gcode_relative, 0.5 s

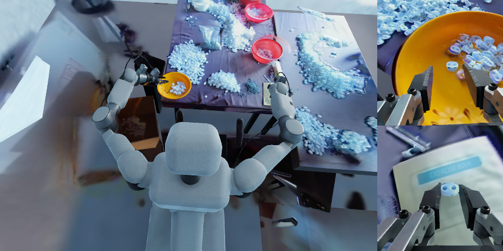R 777 -565 24, 62 -26 -74, -39 -92 0, 24. L 751 217 75, 48 -63 -62, -80 -60 -1, 35. Camera -180 2 1174, 46 2 -89, 7 -100 1

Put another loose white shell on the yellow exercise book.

T1 G91 G1 X0.3 Y0.9 Z2.2 A0.4 B-0.3 C-0.1 S30.2
T2 G91 G1 X0.0 Y0.0 Z0.0 A0.0 B0.0 C0.0 S35.4
